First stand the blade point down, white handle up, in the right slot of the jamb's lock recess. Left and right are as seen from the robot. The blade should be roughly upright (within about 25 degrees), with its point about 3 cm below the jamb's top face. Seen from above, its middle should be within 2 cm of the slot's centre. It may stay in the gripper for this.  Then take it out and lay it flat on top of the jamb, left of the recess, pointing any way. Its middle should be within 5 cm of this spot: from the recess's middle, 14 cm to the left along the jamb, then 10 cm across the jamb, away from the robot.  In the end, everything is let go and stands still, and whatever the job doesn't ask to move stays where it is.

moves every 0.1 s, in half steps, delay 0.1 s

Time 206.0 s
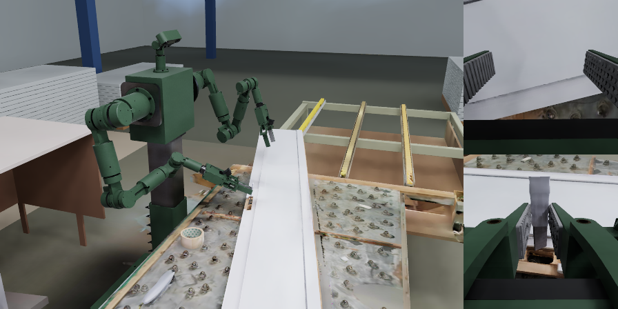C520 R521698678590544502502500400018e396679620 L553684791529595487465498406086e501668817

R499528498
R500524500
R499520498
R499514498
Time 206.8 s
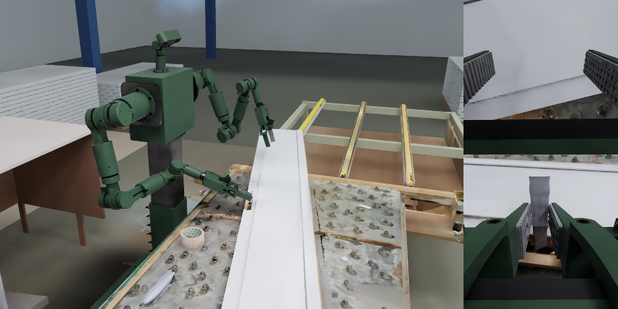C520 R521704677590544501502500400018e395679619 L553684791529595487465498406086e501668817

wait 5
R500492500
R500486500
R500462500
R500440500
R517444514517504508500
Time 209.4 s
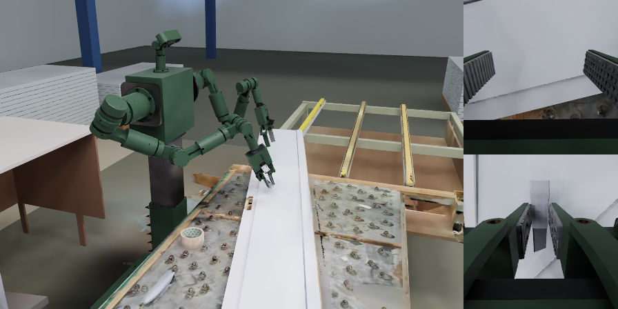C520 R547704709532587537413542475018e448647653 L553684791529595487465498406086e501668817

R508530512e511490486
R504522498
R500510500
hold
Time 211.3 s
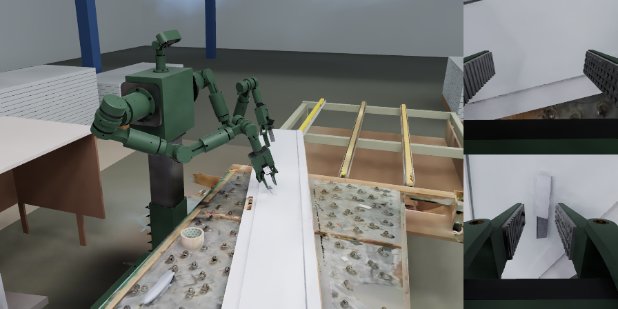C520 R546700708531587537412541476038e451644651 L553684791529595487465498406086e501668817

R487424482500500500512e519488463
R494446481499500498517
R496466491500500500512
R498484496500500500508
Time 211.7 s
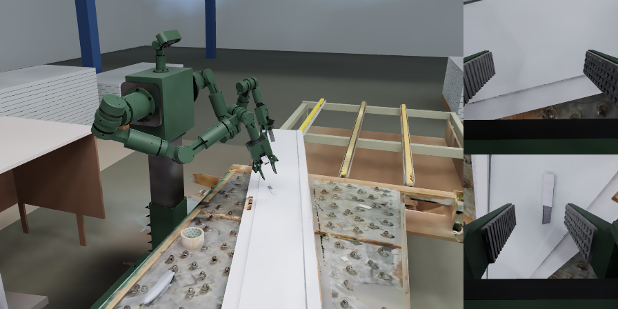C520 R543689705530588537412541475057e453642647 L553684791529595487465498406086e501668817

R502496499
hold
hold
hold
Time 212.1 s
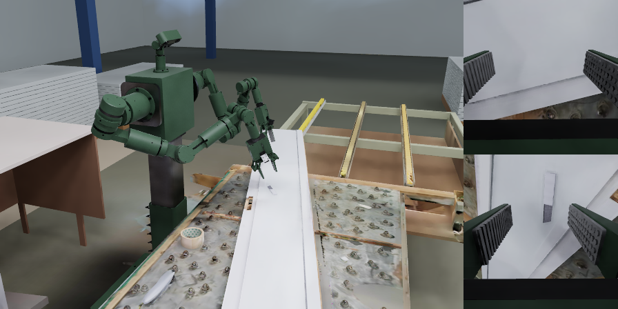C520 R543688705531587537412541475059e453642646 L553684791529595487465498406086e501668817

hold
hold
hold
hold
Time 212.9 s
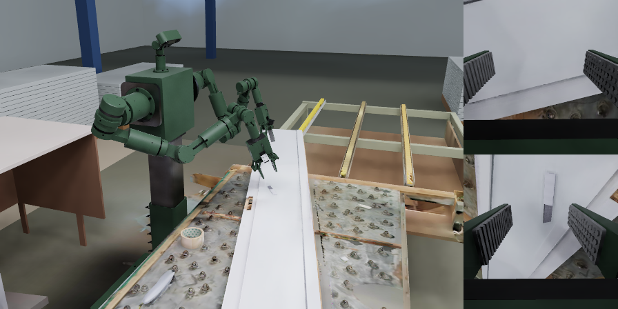C520 R543688705531587537412541476059e453642646 L553684791529595487465498406086e501668817

hold
hold
hold
hold
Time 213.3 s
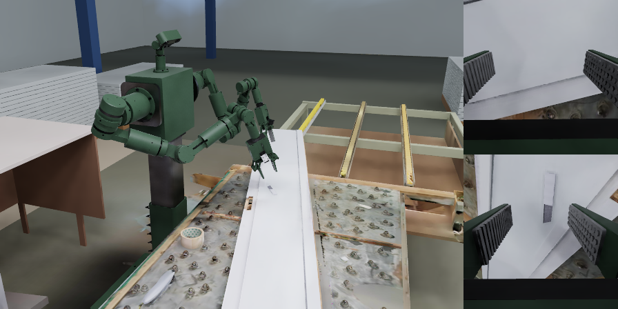C520 R543688705531587537412541476059e453642646 L553684791529595487465498406086e501668817

done
